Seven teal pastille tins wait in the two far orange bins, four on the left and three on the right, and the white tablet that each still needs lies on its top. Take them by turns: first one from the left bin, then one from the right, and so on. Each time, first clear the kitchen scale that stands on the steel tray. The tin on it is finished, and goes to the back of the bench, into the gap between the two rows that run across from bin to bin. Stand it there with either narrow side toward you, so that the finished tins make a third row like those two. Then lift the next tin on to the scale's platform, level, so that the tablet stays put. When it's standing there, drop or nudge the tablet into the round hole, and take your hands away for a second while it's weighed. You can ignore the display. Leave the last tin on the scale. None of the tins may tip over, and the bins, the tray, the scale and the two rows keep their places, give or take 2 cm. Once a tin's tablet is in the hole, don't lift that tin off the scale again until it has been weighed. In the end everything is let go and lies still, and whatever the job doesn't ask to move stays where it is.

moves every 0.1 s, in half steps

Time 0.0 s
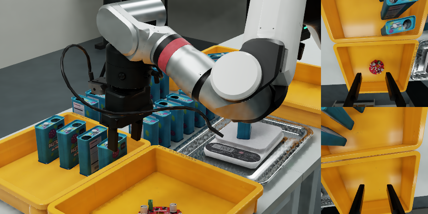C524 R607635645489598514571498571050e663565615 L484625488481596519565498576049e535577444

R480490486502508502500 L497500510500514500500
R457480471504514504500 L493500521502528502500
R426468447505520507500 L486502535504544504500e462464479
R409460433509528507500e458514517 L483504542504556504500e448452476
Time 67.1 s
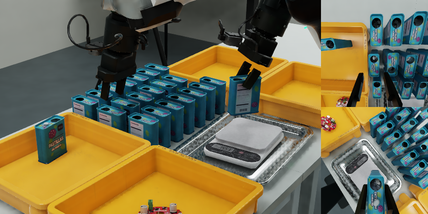C524 R556626565448584485471499596034e620568625 L471631566469593522559501581040e495551500

R510574467
R508554487
R507532491
R503514494
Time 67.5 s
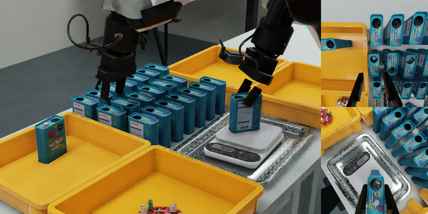C524 R556635563449584485471500596034e621572621 L471631566470593522559501581040e495551500

R503506494
R503502494500498498516
R503502494500498498516
R506488497504498486512
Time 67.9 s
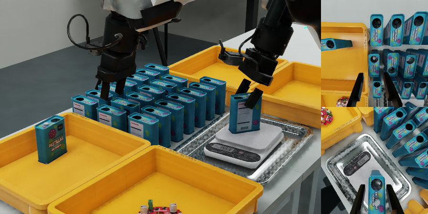C524 R557635562451586485470500596048e619572620 L471631566469593522559501581040e495551500

R508472499507498473500
R496452500510500467500
R496446502513500461500e392480475
R494458499509498473500
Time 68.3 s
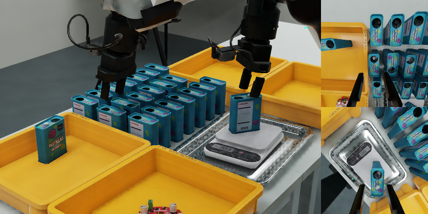C524 R559627562474596491470501595049e603570618 L471631566470593522559501581040e495551500

R492472501508500487500
R500490502503500494500e471478503
R496494498e485482508
hold
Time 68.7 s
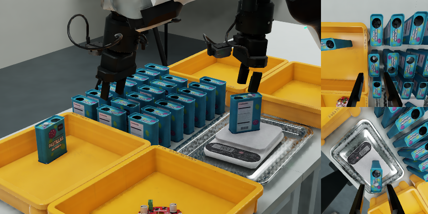C524 R558624562478597493470500595049e597567617 L471631566470593522559501581040e495550500

hold
hold
R509504513506500485500 L489498493498514500509
R515506526509500471500 L476498483494528499509
R514506538513500459500e447462492 L453494470490542503506
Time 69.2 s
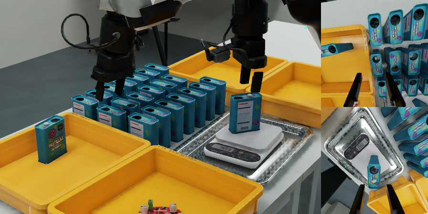C524 R561626566493600497470501595049e594565616 L468631564474594523571503570049e494549499

R515506544515500453500e439454489 L444492465485554504500
R511512544517500460500 L436492460485560506500
R512520534512500467500 L436492460487560507500
R508518517506500481500 L434492458487560509500
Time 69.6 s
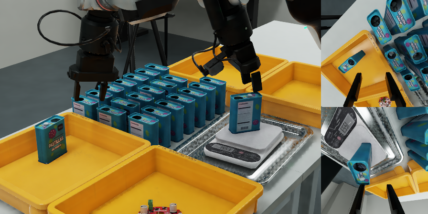C524 R564628573519598506470500595049e585560613 L456630556481595523595512530049e492546496

R501514506503500494500e480472502 L434492460487562511500
R494508497e477462505 L436492460490562515500
R487502505 L436492460492560515500e494498463
R482500498 L439494457492560515500e496502461
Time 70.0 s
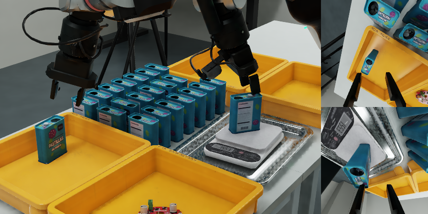C524 R562630573521598507470500595049e581556612 L444628549483595525596522481049e491544491

R479500492 L442496459494558513500
R475498489e471466489 L454496464497544512500
R475498489e467460488 L465496474499528510500
R474498497 L483498488500514504500
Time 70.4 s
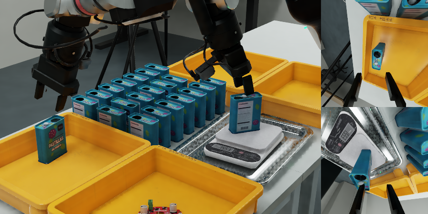C524 R558630571521598507470500595049e576551610 L436627544484595528584528454049e491544486

R477500493 L495500495
R487478492497500506500
R495456493497500510500e497456524
R505450489491500529500e524446557
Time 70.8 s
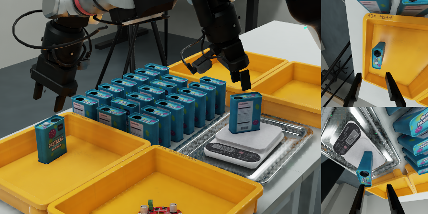C524 R556625569514599504471500596049e577547612 L435627543484595528584528453049e490544485

R512454483486500549500
R521456478482498554500
R521458474481498556500
R518468482485498543500
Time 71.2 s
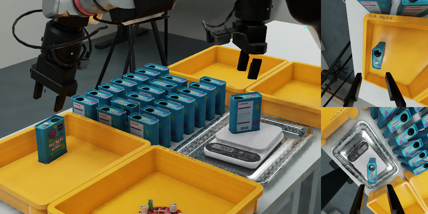C524 R559616565476597493471499596049e588541626 L435627543484595528584528453049e490544485

R518478486489498529500 Le498488502
R507490493494500515500 Le498488502
R506498497 L495496495
L498498498
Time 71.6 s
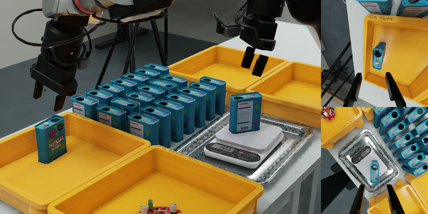C524 R560614564467594490470500595049e593541629 L435627544484595528584528453049e490543486

hold
hold
hold
hold
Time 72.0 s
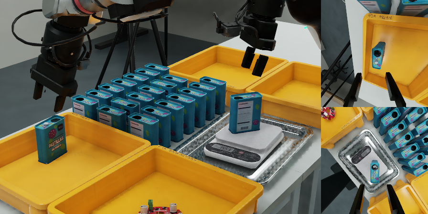C524 R560614564467594490470500595049e593541629 L435627543484595528584528453049e490542486

hold
hold
hold
R498510500 L499522506
R496522498 L500546514502500498500
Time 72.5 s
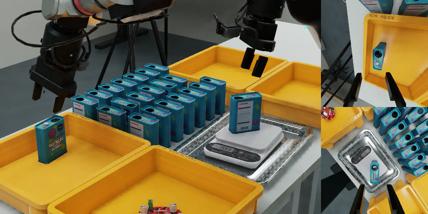C524 R560615564467594490470500595049e594542629 L435629544484594528584529454049e491544488

R496536496500500502500 L502566514
R495546495500500504500 L501572510
R498554496 L499570506
R498558496498502502500 L499566506
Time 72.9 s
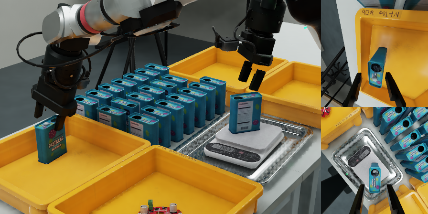C524 R558625563464593489470500595049e595547628 L434643546484594529584528453049e494552496

R500554498 L500538504506488497500
R502552500 L504512504513474493500
R500540498 L500502500515470492500
R502530498e509526491 L500502498513470491500
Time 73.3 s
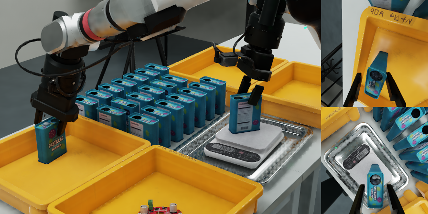C524 R559634563464593489471500596049e597553626 L434646547483592534592528471049e496555498

R500514498500500500476e509518495 L500502496513470491500
R498504500500500500476 L500500498515470494500
R496498500500500500486 L500502498515472492500
R496498500500500500492 L500504498513474491500
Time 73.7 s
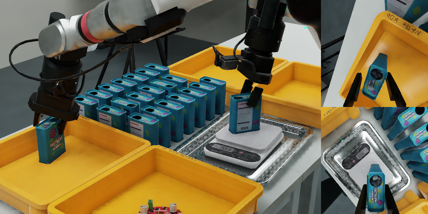C524 R559635563464593489470500595034e598554626 L434645547480589540597524494050e496555496

R496486502500500500492 L500502498513472491500
R494472501500500500492 L502502500515472492500
R487458507 L500502498515474492500
R485450510 L500502498515474492500
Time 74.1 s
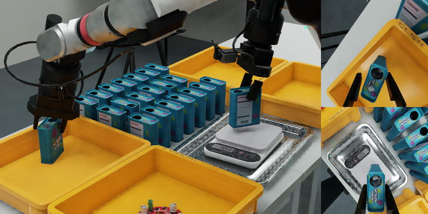C524 R558630564465593488470501595034e597551627 L434645548477586545597518516050e496556494

R485456510 L500502498517476492500
R487464507 L500502498517478492500
R492480503 L500502496517478490500
R494492501 L502502498519478490500
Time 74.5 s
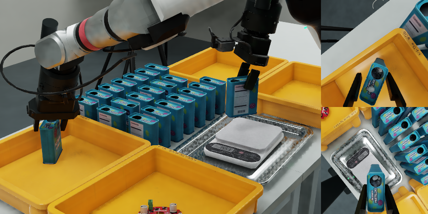C524 R556624565465593489470500595034e596548628 L433645548474581552594508534050e496557490

Re504508498 L500502498519480492491
L500502498519482492491
L500504498511488495490
L500504496502496498495
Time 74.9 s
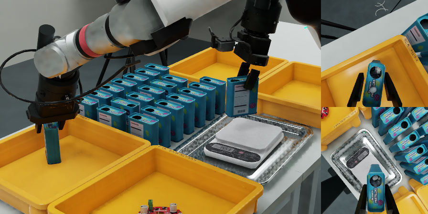C524 R556624565465593489470500595034e596549628 L433645548471577558590500544039e496558487

L502502498500500500485
L502502498500500500488
L502502498500500500492
L500502498500500500492
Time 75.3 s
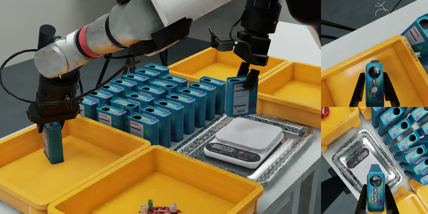C524 R556624565464593489470500595034e596549628 L433645548471576558590500544034e496558486

L500502498500500500492
hold
L500482498
L502462498
